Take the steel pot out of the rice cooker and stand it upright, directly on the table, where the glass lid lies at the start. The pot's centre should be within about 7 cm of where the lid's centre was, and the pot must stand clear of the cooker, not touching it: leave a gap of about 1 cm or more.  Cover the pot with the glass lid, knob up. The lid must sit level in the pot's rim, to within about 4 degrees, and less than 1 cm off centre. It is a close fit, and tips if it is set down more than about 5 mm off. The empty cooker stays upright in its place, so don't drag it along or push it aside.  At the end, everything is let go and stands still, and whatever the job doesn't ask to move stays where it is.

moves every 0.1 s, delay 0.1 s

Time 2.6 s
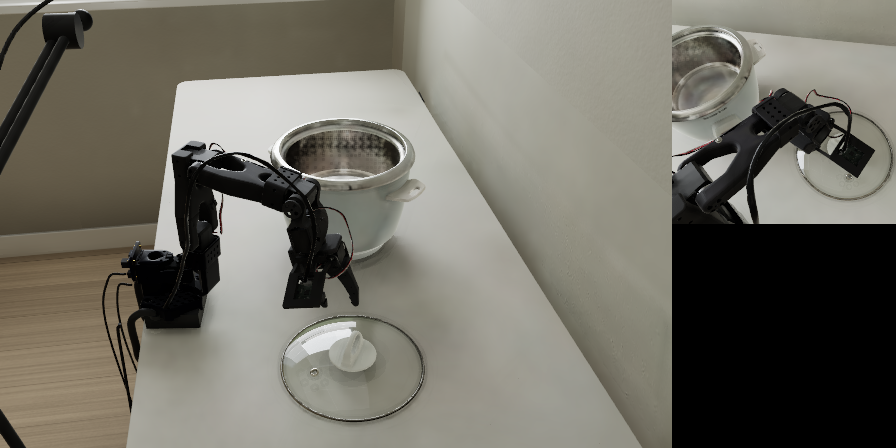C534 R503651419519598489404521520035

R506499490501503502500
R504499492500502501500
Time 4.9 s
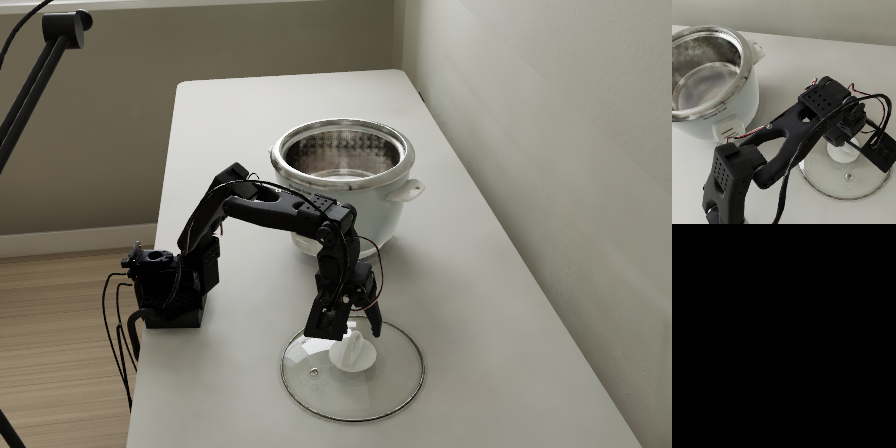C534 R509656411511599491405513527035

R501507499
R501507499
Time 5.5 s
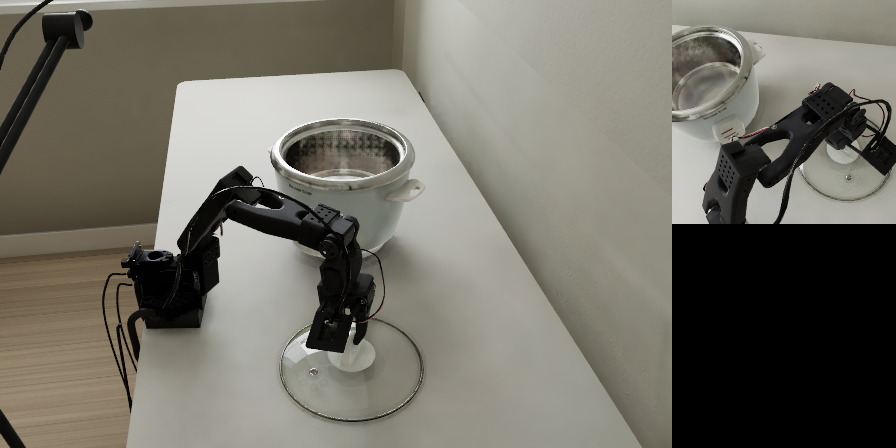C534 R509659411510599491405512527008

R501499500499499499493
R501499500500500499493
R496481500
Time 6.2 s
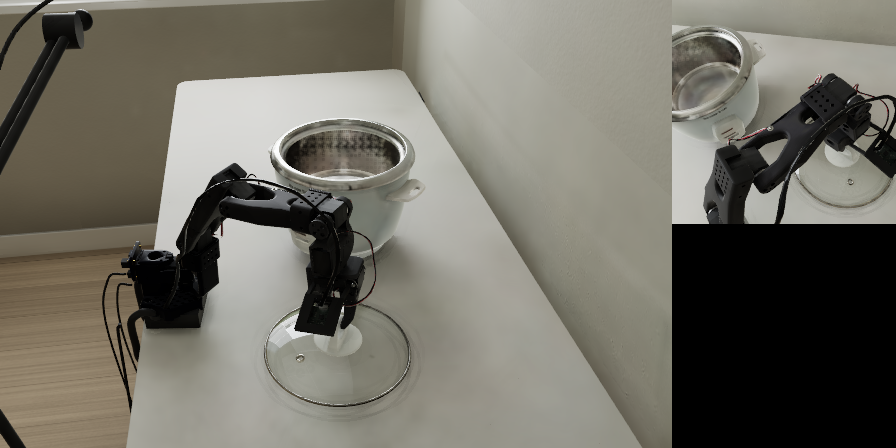C534 R500651407504600493403505522007

R473495482497493499493
R474491482495493498493
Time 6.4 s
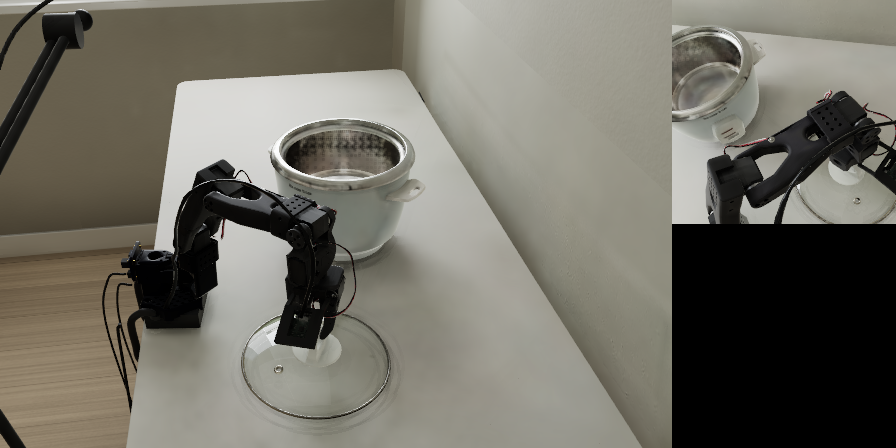C534 R495651404503600493402504517007

R473492483495493498493
R472494486495492499493
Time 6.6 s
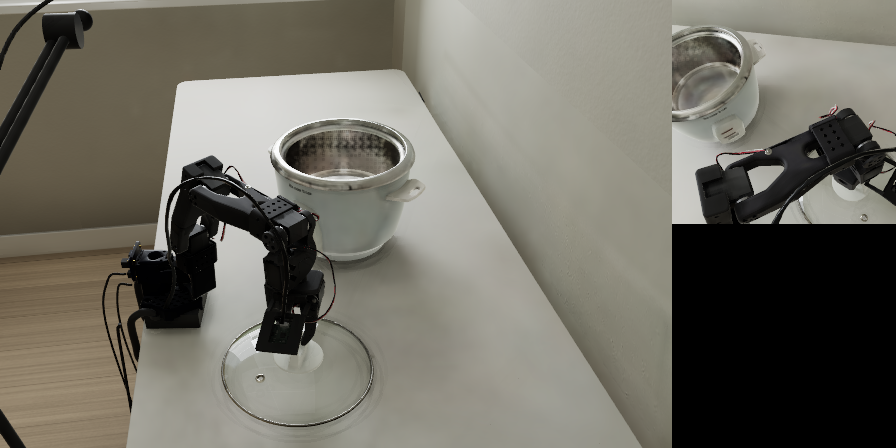C534 R489651401503600493401504512007

R471493488496492499493
R470494490496492500493
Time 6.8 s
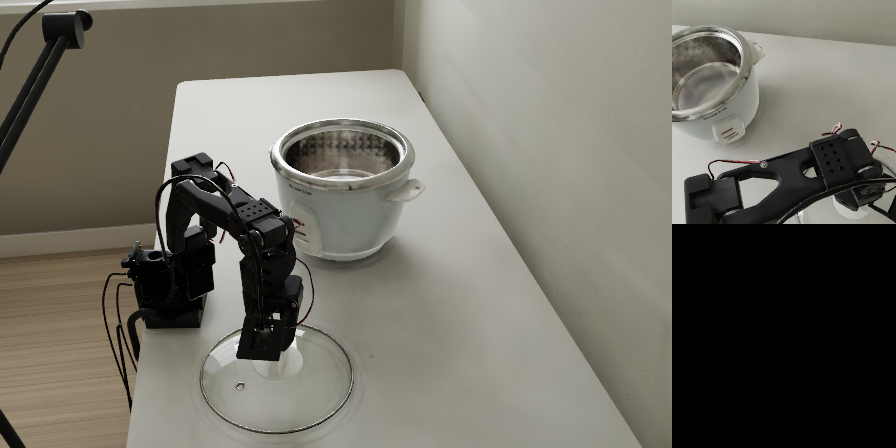C534 R481651399502600492400502504007

R470494491495492500493
R469495494495491500493
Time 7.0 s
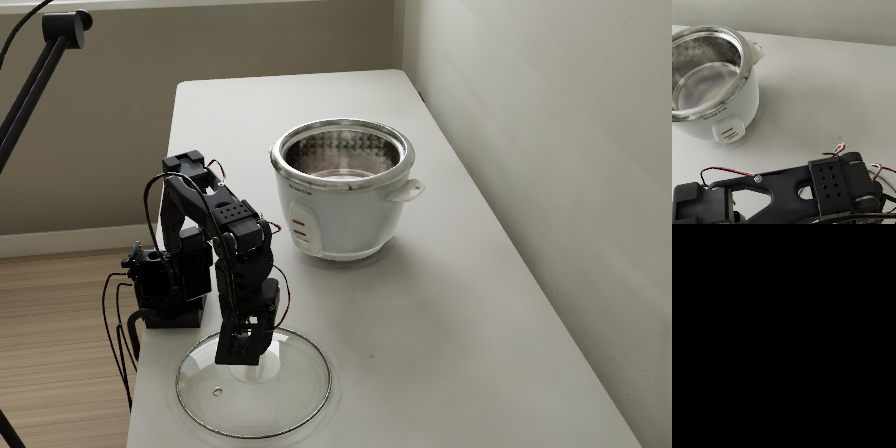C534 R476651398502600492400502499007

R468495495495492500493
R469496498496492501493
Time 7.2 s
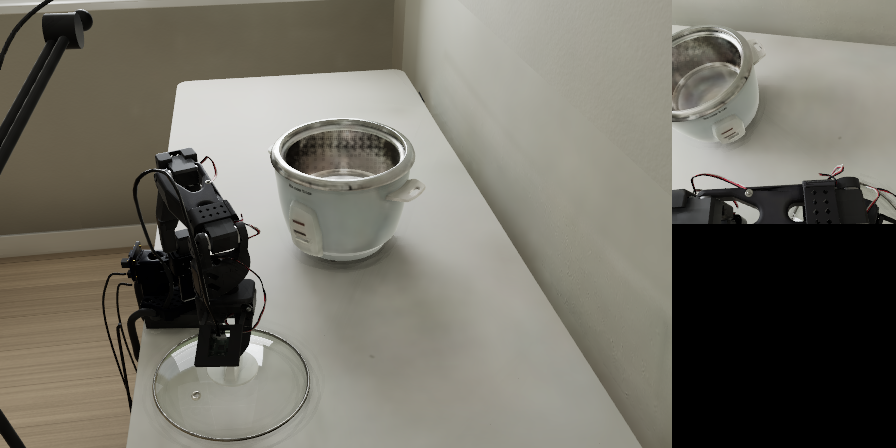C534 R469651397501600492400501493007

R472496500496491501493
R483495499495495500493
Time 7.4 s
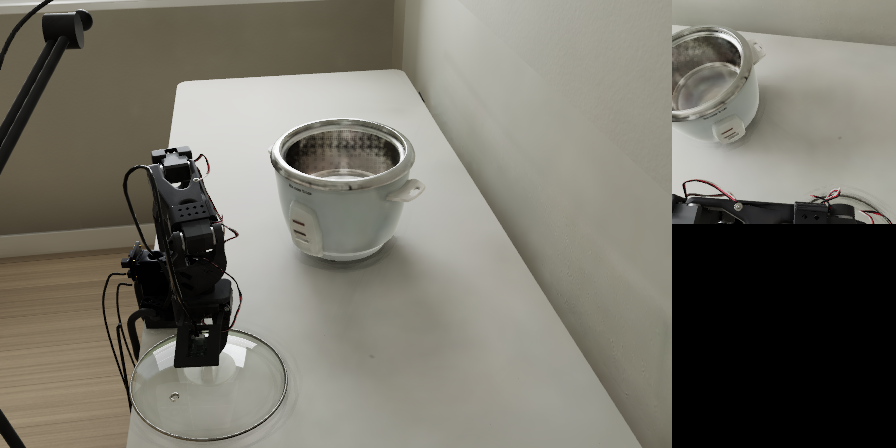C534 R462651398500600492401499486007

R489501499495496500493
R490506499495495500493
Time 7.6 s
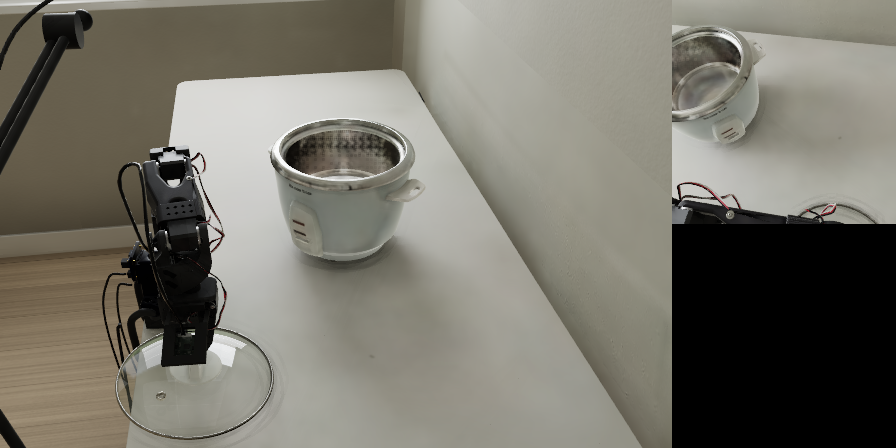C534 R460652398501600491401499483007

R489507499497497500493
R495502498496498500493
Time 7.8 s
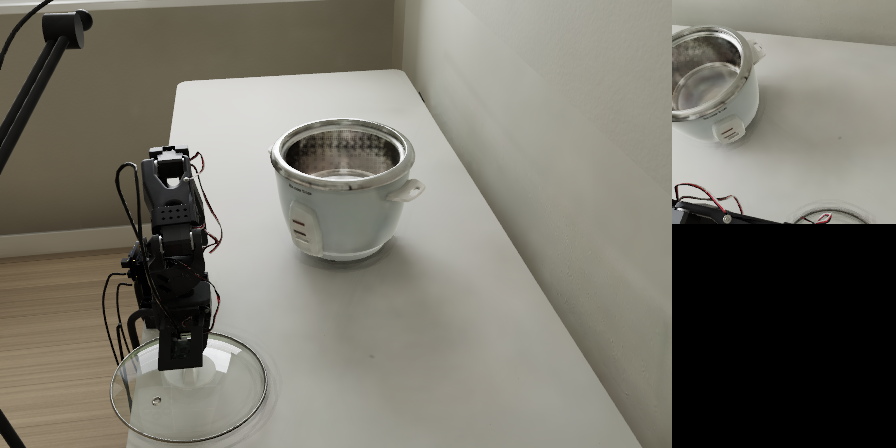C534 R458654399500600492402499481007

R499501497495499499493
R500503496496500499493
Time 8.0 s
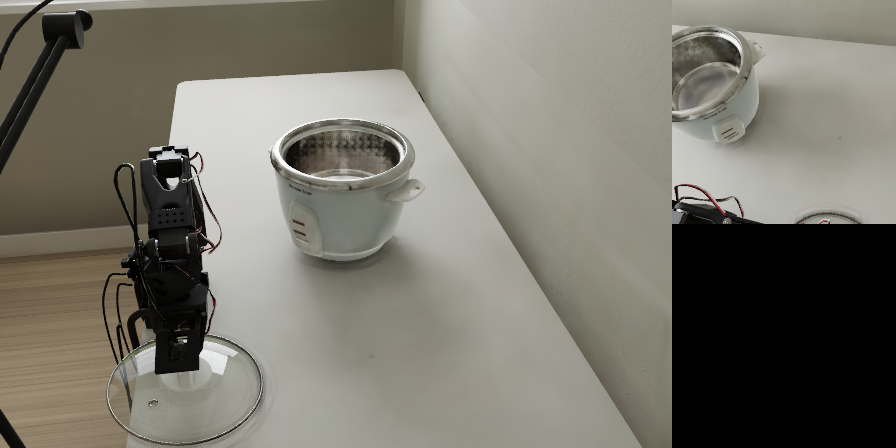C534 R457655399500600491402499481007

R500504496496500499493
R500504496497500499493
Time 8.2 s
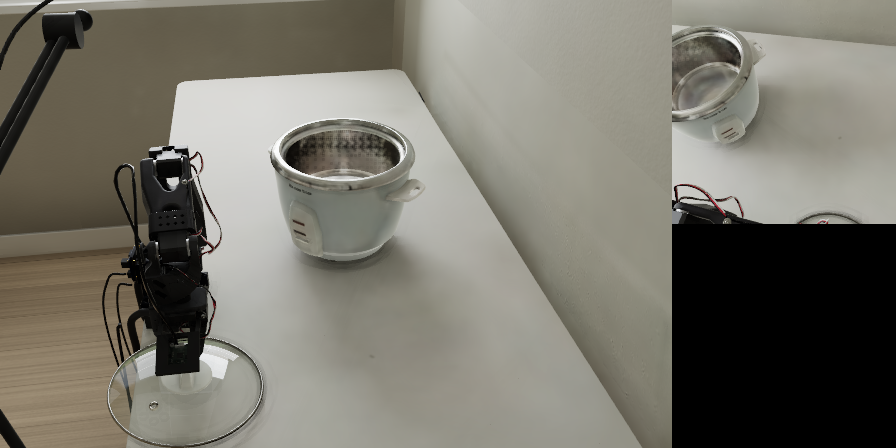C534 R457656399501599489402499481007

R500505498
R501506498
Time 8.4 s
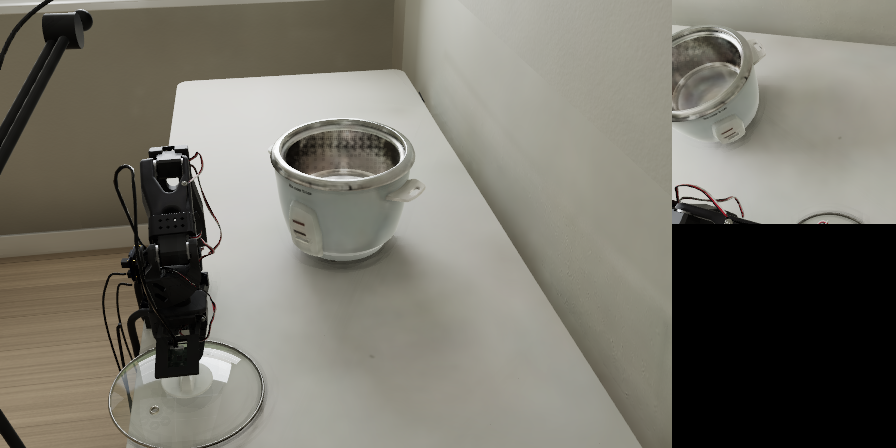C534 R457658399501599490402499482007

R501505498
R501501498
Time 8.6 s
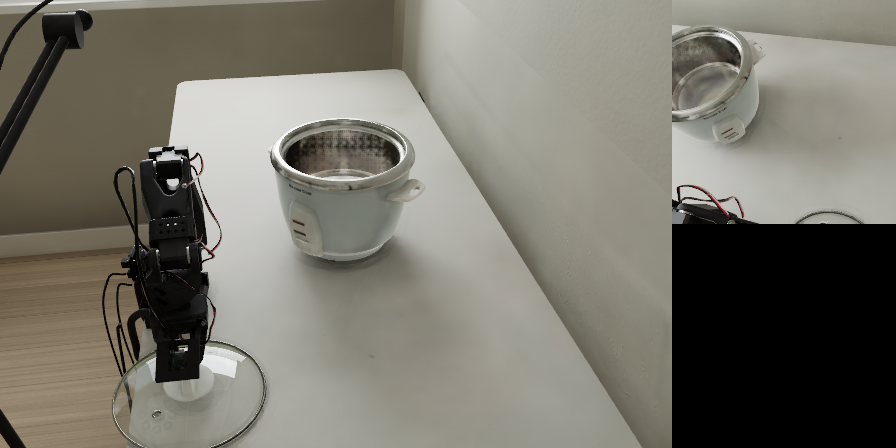C534 R457659399501599490402499482007

R501499498
R501499498
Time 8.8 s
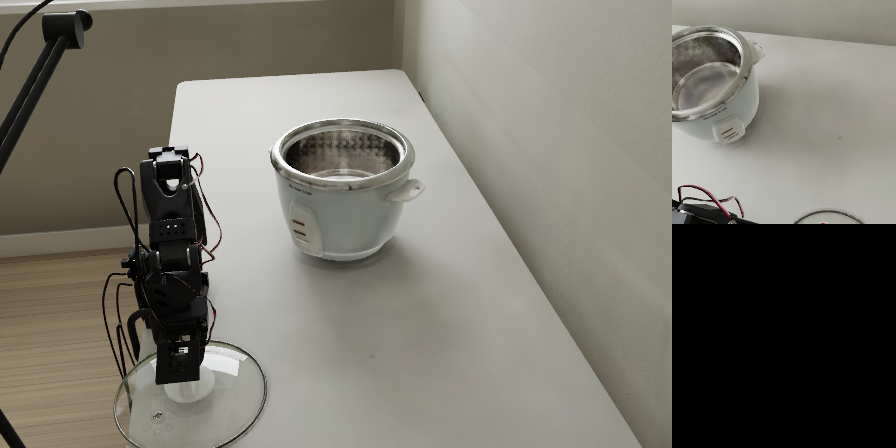C534 R457659399501599490402499482007

R501499498
R501498498
R501498498
R500499498
R500499498
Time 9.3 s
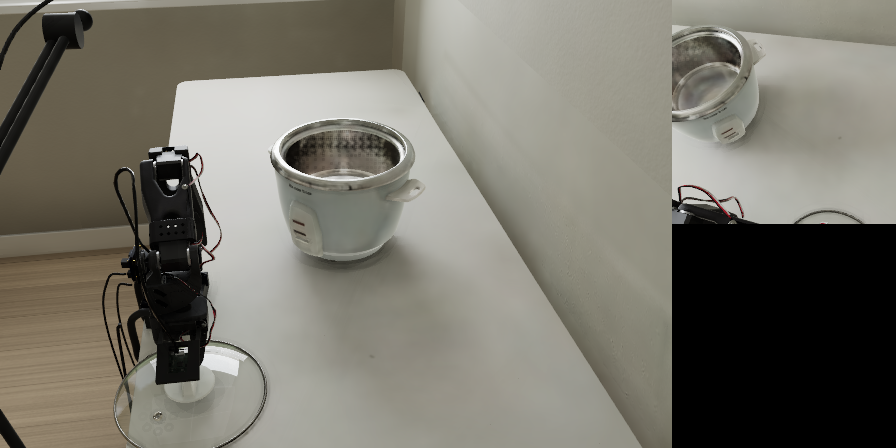C534 R457659398501599489402499482007

hold
hold
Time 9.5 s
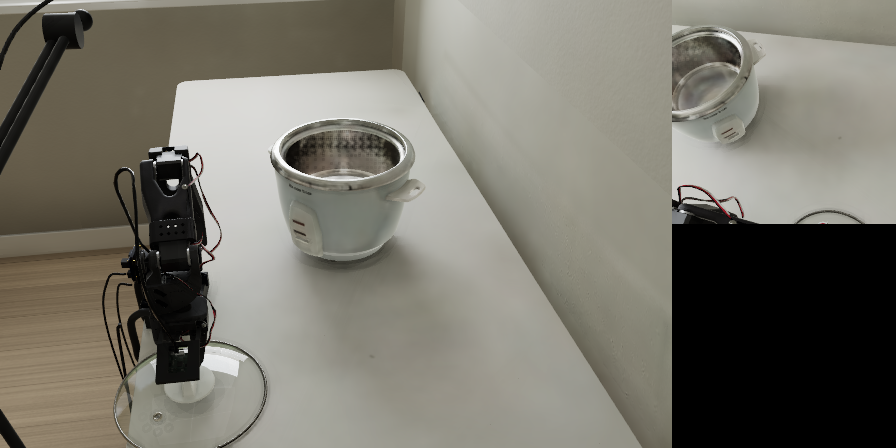C534 R457659398501599489402499482007

hold
R501499500499499500530
R500499500499500500530
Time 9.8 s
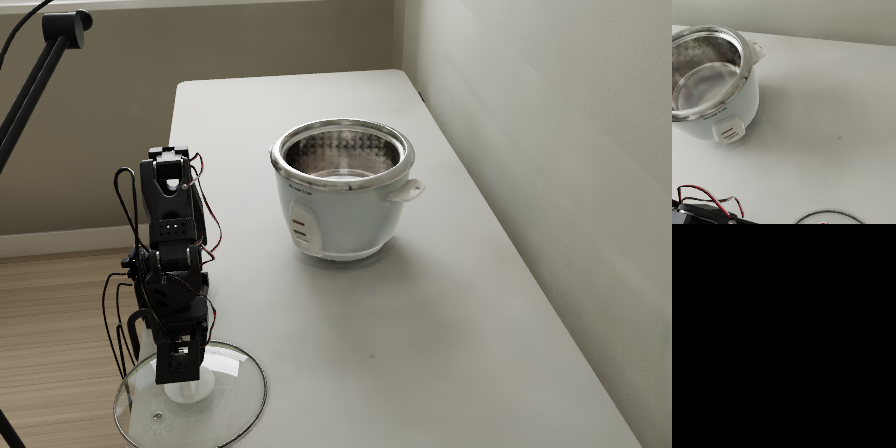C534 R457659398501599487402499482012

R499501501501500500524
R500503502502499501507
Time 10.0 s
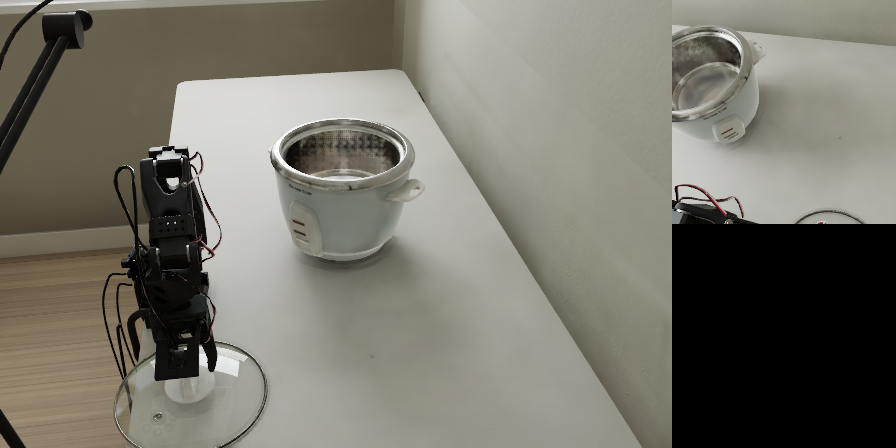C534 R457658397502599486402499481035

R500502502
R499502502
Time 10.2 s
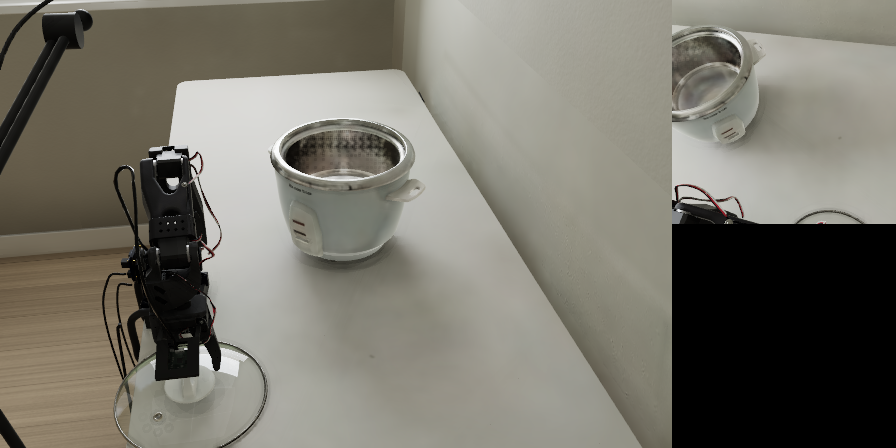C534 R457658397502599486402499481036

R500501501
R494502499501504500500
R488504499501509500500
R493485498499505500500
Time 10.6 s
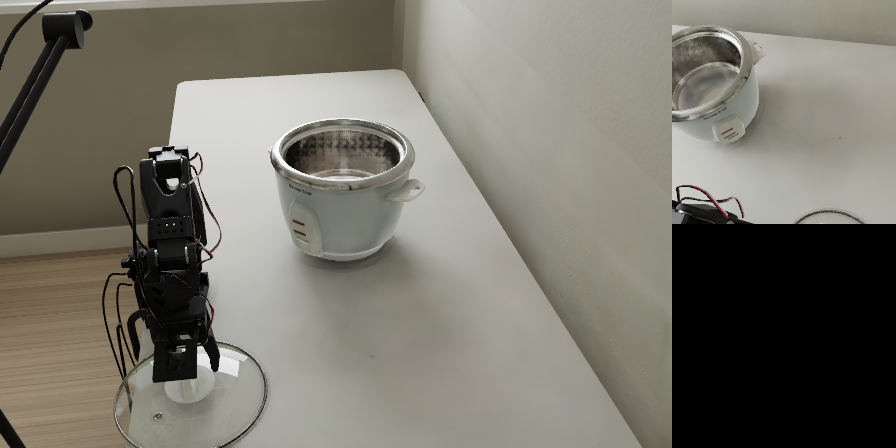C534 R455659397501599486401499486036

R502466499499499500500
R516467496494491499510
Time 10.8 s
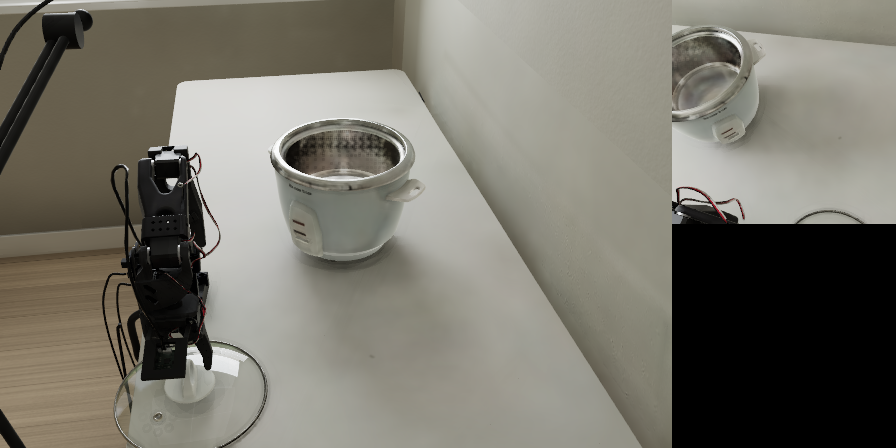C534 R456651396501599485401499484037

R526480497492485499510
R530485501492483498507
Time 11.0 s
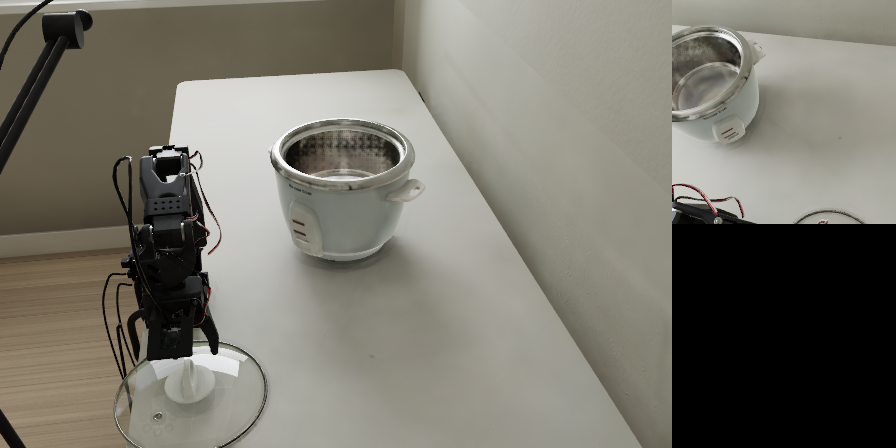C534 R460649396503598481403498476043

R530484502492484498500
R530485504493484498500
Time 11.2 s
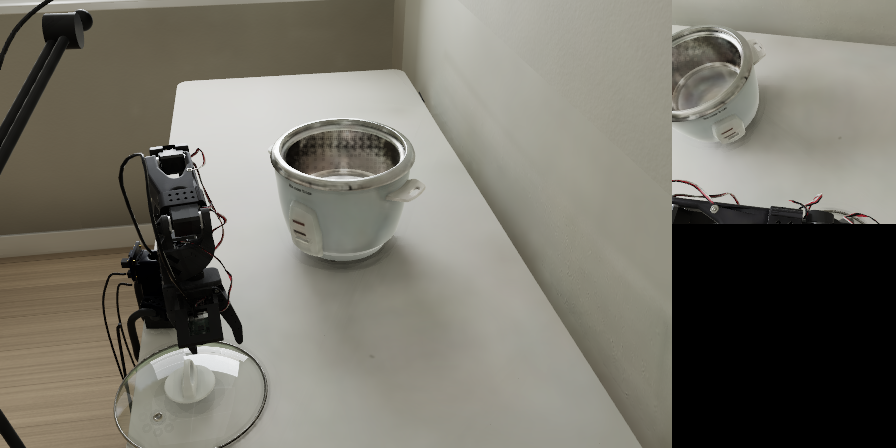C534 R467646396507597476407498464045

R530485506493484497500
R530485509493484497500
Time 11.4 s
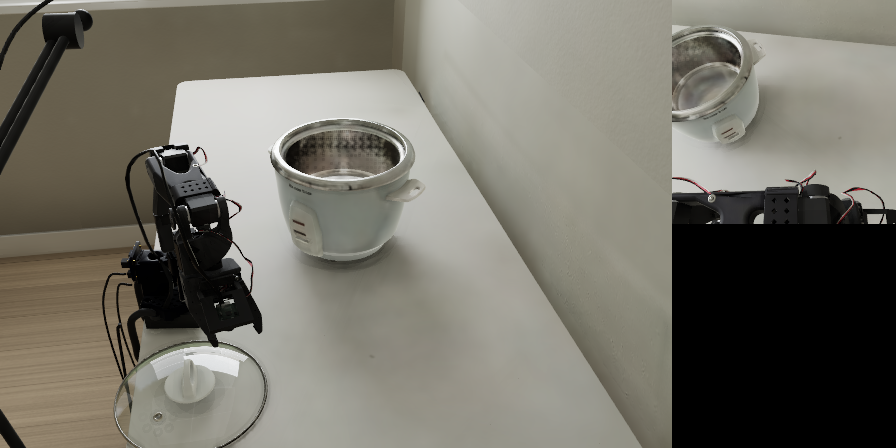C534 R473643397512595473411498454045

R530485510493484496500
R528486513494484496500
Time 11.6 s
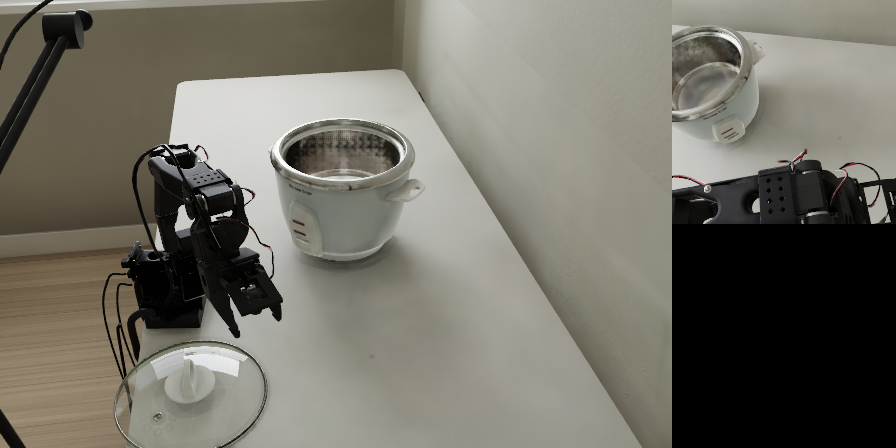C534 R479640399518594470418498443045

R528485514494485496500
R527485516495485495500
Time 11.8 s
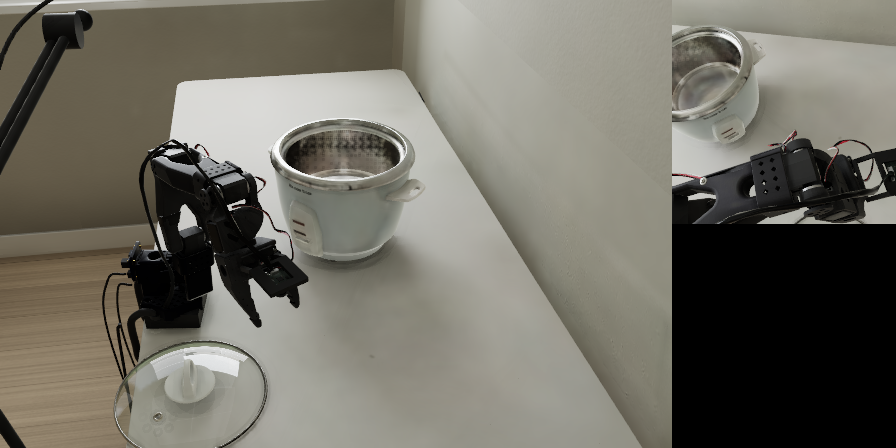C534 R485637402525592468425498434045

R526487517495485495500
R525487519496485495500
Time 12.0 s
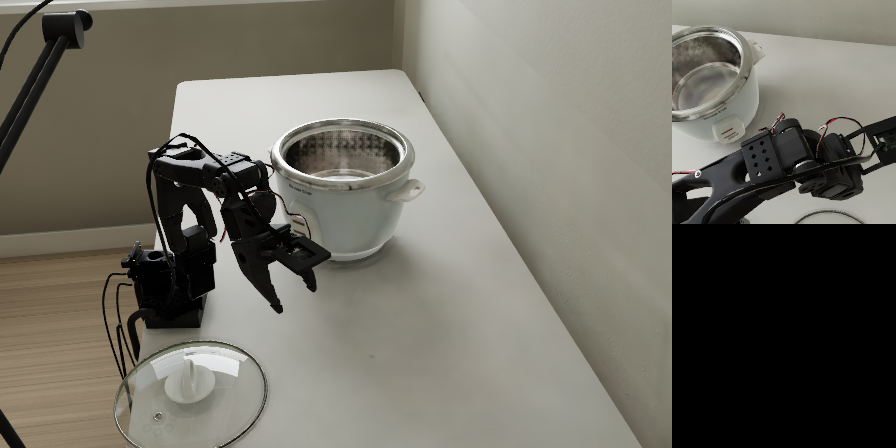C534 R491635405531590468432498426045

R524487520496485495500
R523486522496485495500
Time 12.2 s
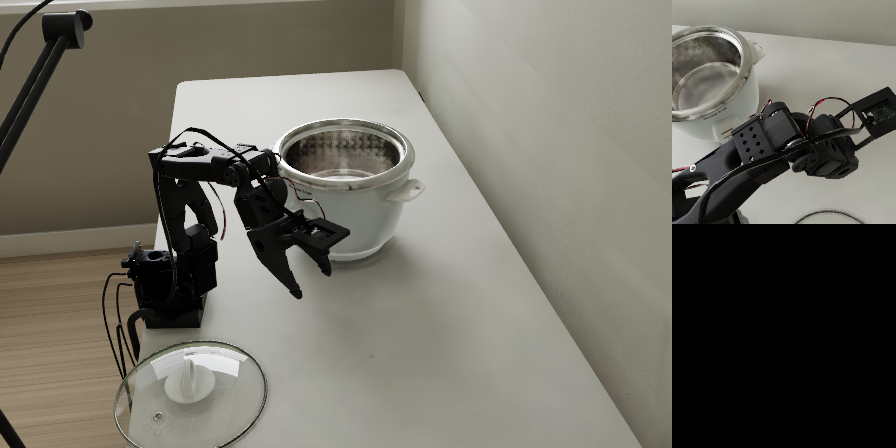C534 R496632409539587469441498419045

R521488524497485495500
R520489525497485495500
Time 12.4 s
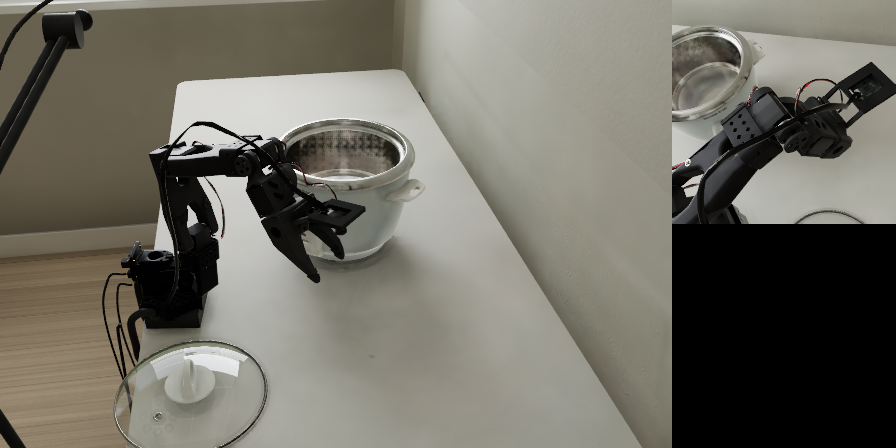C534 R501629414545584471450498414045

R519488526498486495500
R518488526498486495500
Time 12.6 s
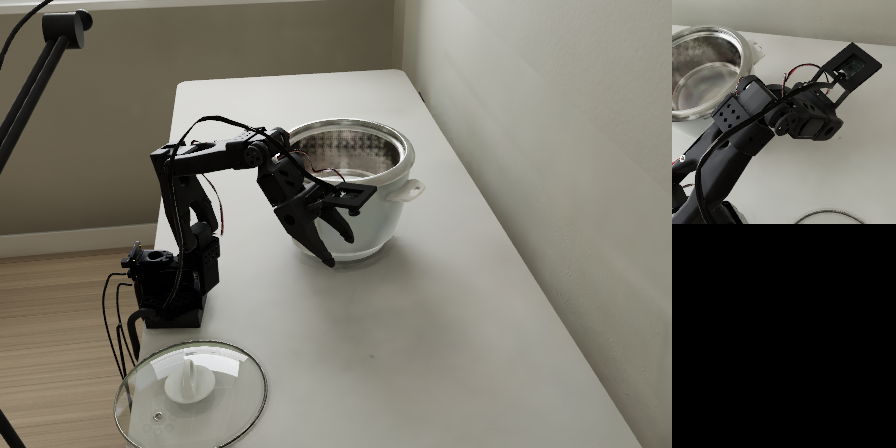C534 R505627419552582475459498409045

R516489527498486495500
R514490529499486495500
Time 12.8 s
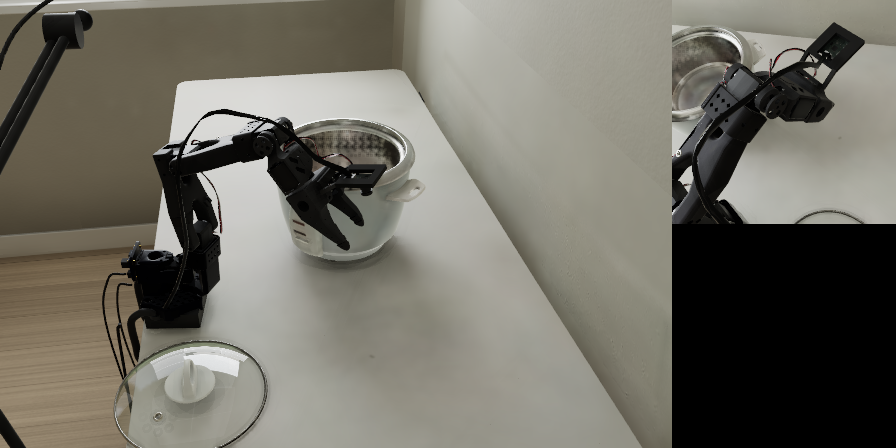C534 R509624427558579481471498404045

R514489530499486495500
R512489530499486495500
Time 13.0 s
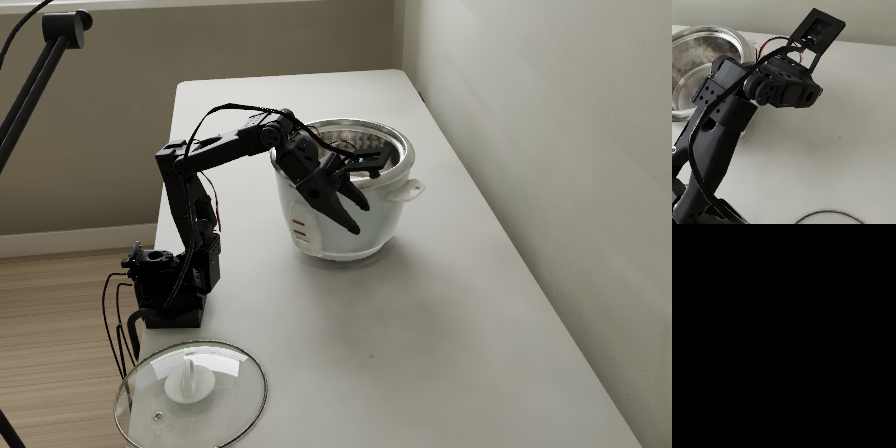C534 R511622431562577485478498402045

R510490531500486495500
R507495533500486497500
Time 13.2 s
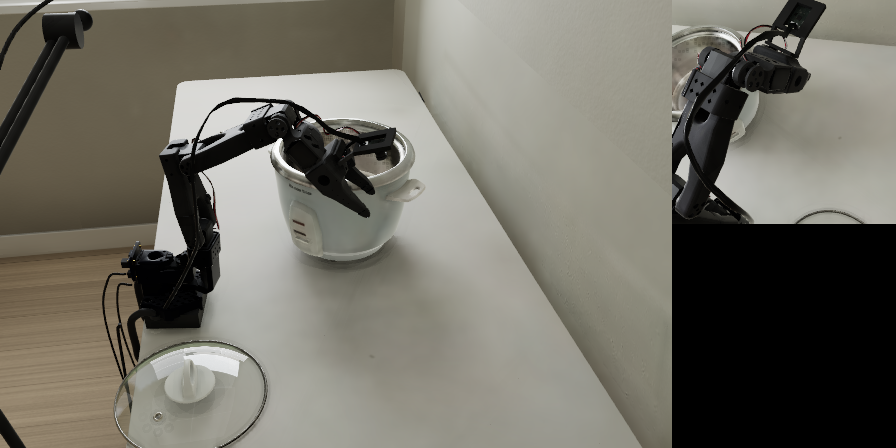C534 R514620438566574491488499401045

R504497534500486498500
R501501531500487500500
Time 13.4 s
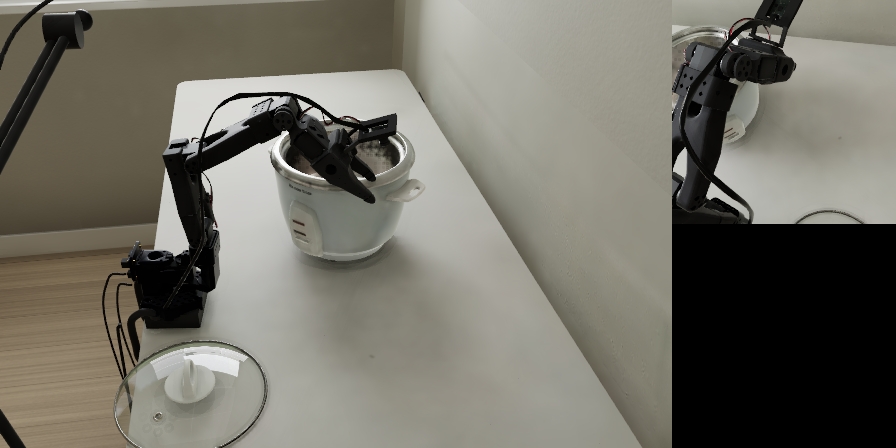C534 R514620445567574498499499400045

R500501526501489500500
R500503521500491501500
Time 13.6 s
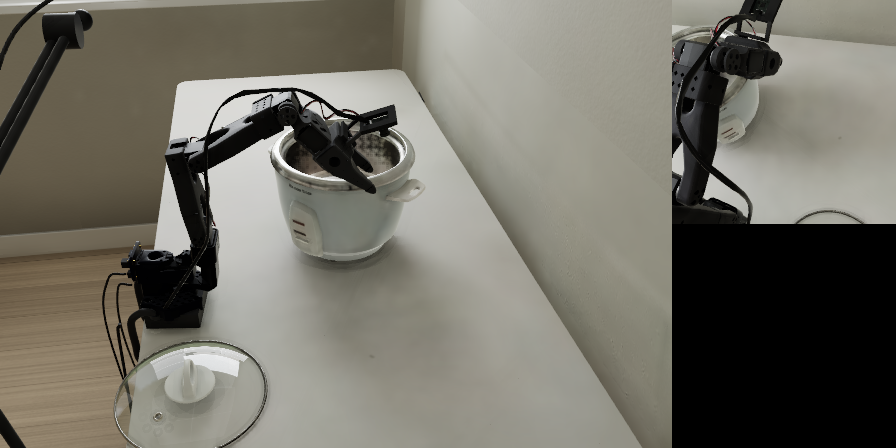C534 R514620450567574504507499400045

R500502512500495500500
R499501510501496500500
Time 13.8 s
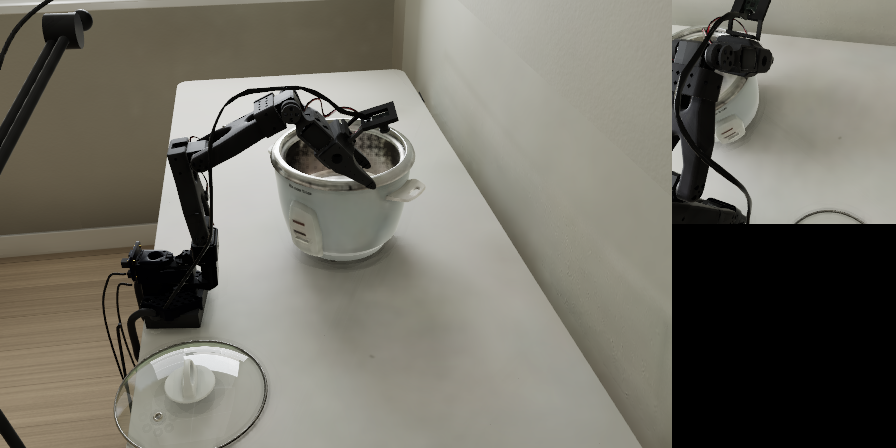C534 R514621453566574507511499401045

R498501511500495500500
R498501512500495500500
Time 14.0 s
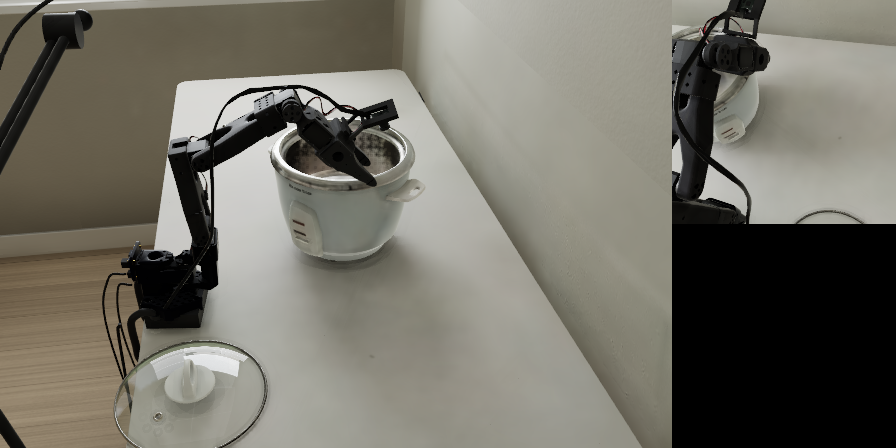C534 R514621455566574509514499401045

R498502509500496501500
R498502509500497501500
